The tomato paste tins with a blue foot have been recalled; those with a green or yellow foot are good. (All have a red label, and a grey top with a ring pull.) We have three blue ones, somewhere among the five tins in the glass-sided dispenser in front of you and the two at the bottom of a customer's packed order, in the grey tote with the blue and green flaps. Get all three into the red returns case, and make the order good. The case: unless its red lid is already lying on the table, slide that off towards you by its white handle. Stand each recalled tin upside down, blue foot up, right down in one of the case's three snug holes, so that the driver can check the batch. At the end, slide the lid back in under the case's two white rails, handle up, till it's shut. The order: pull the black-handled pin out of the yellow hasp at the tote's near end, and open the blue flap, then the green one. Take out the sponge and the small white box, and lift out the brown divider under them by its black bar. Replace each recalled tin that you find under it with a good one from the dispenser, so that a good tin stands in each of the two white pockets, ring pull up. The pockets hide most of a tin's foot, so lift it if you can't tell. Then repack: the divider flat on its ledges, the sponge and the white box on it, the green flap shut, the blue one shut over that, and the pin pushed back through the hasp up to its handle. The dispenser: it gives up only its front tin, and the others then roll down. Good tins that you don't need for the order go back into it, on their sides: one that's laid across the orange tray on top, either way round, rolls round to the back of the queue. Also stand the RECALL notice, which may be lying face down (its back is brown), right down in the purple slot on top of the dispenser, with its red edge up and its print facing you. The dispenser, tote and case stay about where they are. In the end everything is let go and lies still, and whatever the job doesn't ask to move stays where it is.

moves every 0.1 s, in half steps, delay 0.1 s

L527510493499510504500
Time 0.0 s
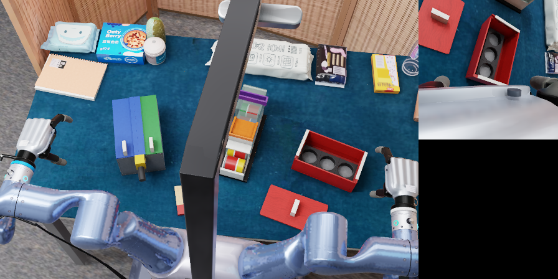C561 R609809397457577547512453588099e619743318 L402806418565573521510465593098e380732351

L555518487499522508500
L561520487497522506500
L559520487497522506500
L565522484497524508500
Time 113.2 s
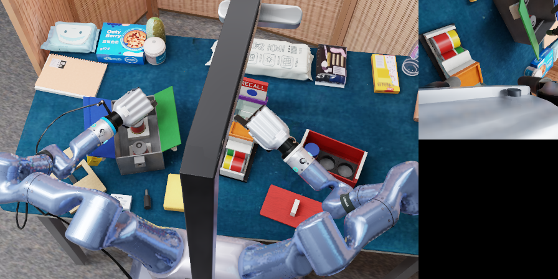C561 R524803426450580534432439542071e609760361 L446827454505595532585479548055e386756373

L493506473493532509500
L492508471489532509500
L492508467485532512500
L492510465484532514500
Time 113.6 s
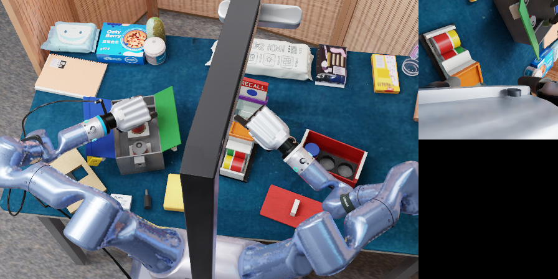C561 R524803426450580534432439542072e609760361 L446828448508597522595486528055e389750379

L492510467483528512500
L493508473485524510500
L493506479489520509500
L495504491495510505500
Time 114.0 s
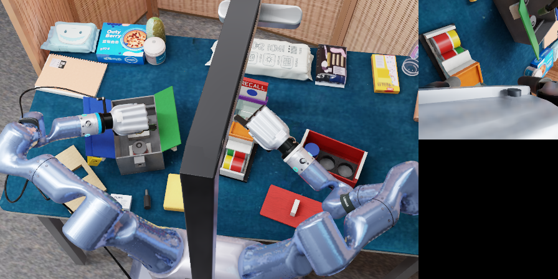C561 R524803426450580534432439542072e609760361 L445829441504599510599495510055e393746384

L495506491495508505500
L496508486493510505500
L498506486493512505500
L497506488495510505500
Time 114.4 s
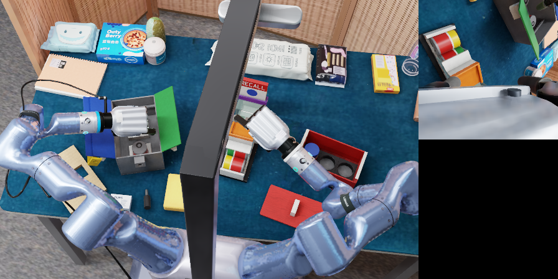C561 R524803426450580534432439542072e609760361 L445830438502600505600498503055e395746387

L497506488495510505500
L496506486492510503500
L497504492496506502500
L496504499
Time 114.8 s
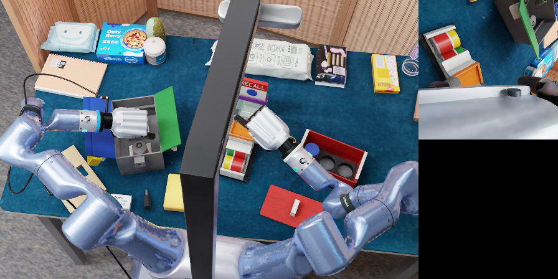C561 R524803426450580534432439542072e609760361 L445831436500600500600500497055e397747389

hold
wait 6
L500526500
L500552500
L498564498
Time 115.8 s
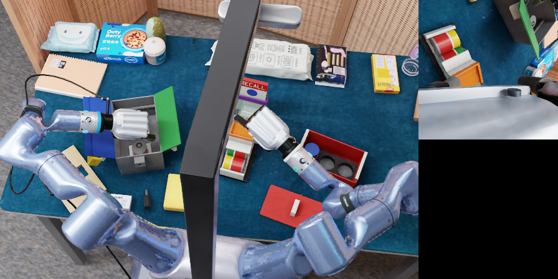C561 R524803426450580534432439542072e609760361 L445834436500600500600500496055e397750389

L496562500
L496554502
L496546500
L494532503
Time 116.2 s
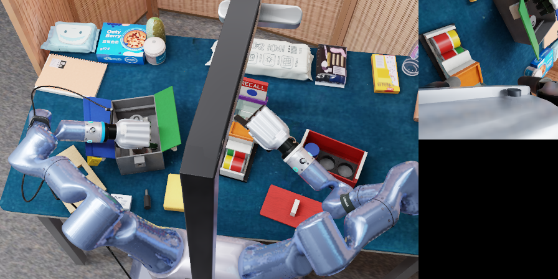C561 R524803426450580534432439542072e609760361 L445846436500600500600500496055e400762390

L496524500
L496512502500500500462
L498504500500500500462
L498500500500500500480
